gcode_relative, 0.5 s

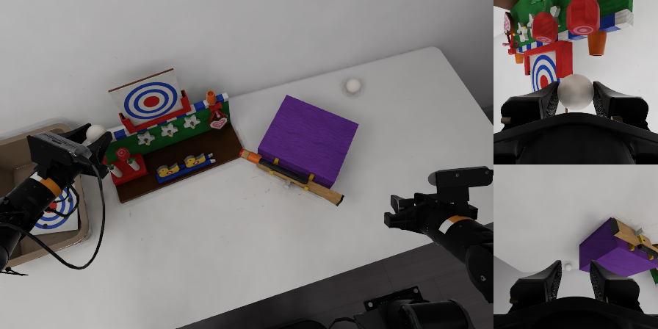R 200 -341 199, 58 -14 -80, 21 98 -2, 38. L 509 192 205, 73 -61 -30, 64 77 1, 39. Camera 130 -7 767, 37 -11 -92, -30 -96 0

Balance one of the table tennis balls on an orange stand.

T1 G91 G1 X0.0 Y0.0 Z0.0 A0.0 B0.0 C0.0 S38.1
T2 G91 G1 X15.7 Y2.6 Z-6.8 A-2.0 B-2.0 C0.4 S35.0
